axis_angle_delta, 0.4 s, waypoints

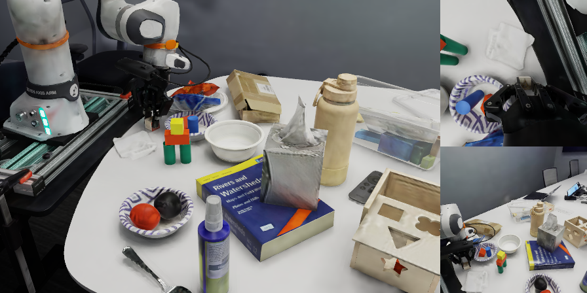R 199 133 23, -10 -24 -97, -90 43 -1, 31. Camera 689 -820 577, -24 82 -52, 96 28 0

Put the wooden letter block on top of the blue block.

position: -0.1 -2.0 4.8; rotation: -0.08 0.01 -1.00 4.2; gripper: 0.0
